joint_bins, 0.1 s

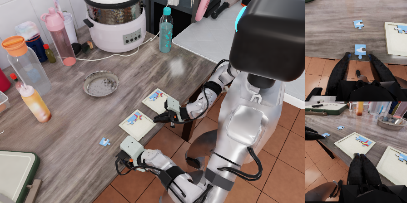R joints -34 -34 82 -11 54 -1 -52, 275 29 29, 82 42 -38, 45 -89 0, 0. L joints -7 57 -28 -10 -64 25 19, 295 214 16, 72 -8 -69, -13 -99 -2, 43. Camera 57 466 741, 30 -56 -78, -88 -47 0

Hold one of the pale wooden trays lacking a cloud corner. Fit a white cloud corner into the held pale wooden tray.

128 128 128 128 128 128 128 0 128 128 128 128 128 128 128 145
